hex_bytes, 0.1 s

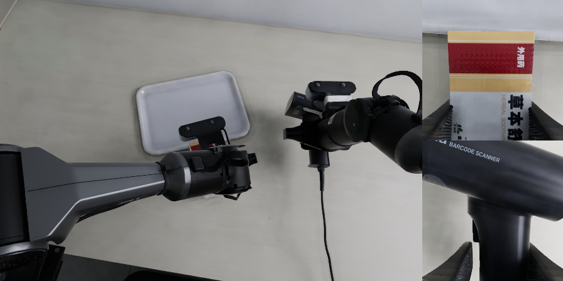R 221 540 244, 0 96 29, 100 0 -2, 44. L -2 572 191, -12 94 32, 96 3 27, 54. Camera 615, 0 91 41, 100 0 0

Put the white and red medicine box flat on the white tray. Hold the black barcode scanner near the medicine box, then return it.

83579C80180B8057E39858B47FD7E07FB7FE80D7D2
